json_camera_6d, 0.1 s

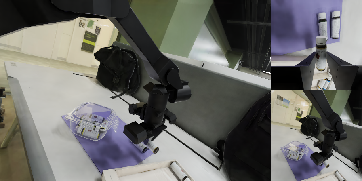R 44 170 448, -13 90 42, 76 -18 63, 21. Camera 318, 34 -91 -23
{"arm": {"position": [0.044, 0.170, 0.448], "rotation": [-0.639, -0.398, 0.658, 0.758, -0.184, 0.625], "gripper": 0.021}}

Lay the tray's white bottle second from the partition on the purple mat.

{"arm": {"position": [0.000, 0.165, 0.467], "rotation": [-0.697, -0.412, 0.587, 0.680, -0.119, 0.724], "gripper": 0.016}}
